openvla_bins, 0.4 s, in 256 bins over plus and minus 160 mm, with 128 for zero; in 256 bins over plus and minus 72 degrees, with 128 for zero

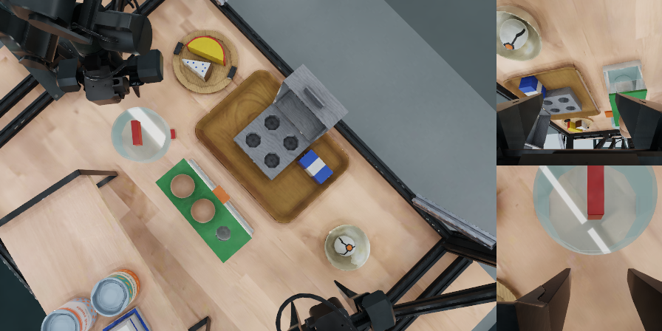R -248 -148 650, 4 39 92, -99 11 0, 40. L 119 230 554, -21 -39 90, -90 43 -3, 79. Camera 732, 0 -7 -100

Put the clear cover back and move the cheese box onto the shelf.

134 175 119 127 129 127 131 128 128 128 128 128 128 254
